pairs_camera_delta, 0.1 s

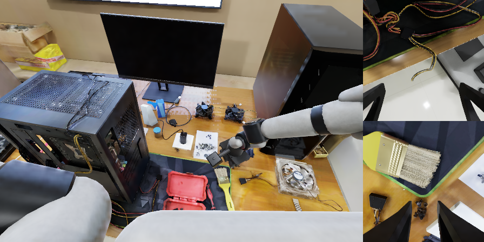R 193 168 718, 0 69 72, -46 -64 61, 30. L -341 322 504, 29 31 91, 82 41 -40, 89. Base. Camera 678, 0 -70 -72

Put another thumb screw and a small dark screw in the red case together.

R: position x=+11 y=-3 z=+7 rotation rx=+0.1 ry=+0.1 rz=-0.4 grip=+1 | L: position x=+0 y=+0 z=+0 grip=+1 | base forward=+0 left=+0 turn_left=+0.0
